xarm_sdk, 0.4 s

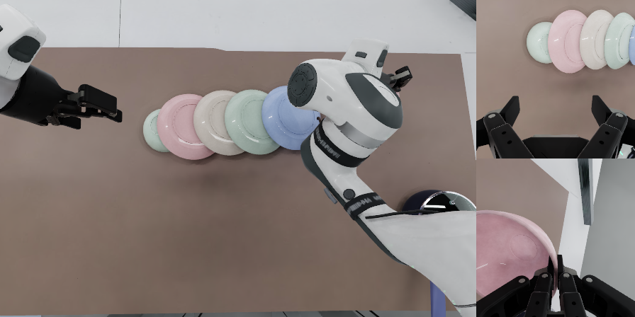R 727 -379 189, 24 -81 -54, 16 -51 84, 6. L 606 253 292, 1 -26 -96, 7 -96 26, 88. Camera 459 6 755, 17 -2 -99, 0 -100 2
right.set_servo_cartesian([727.4, -378.9, 188.5, 122.7, 0.5, 16.9])
right.set_gripper_position(62)
left.set_servo_cartesian([605.6, 252.5, 292.4, 164.7, 0.4, 3.9])
left.set_gripper_position(850)

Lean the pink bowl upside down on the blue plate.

right.set_servo_cartesian([731.9, -334.2, 147.7, 103.9, 0.3, 18.8])
right.set_gripper_position(0)
left.set_servo_cartesian([605.7, 252.5, 292.3, 164.8, 0.4, 3.9])
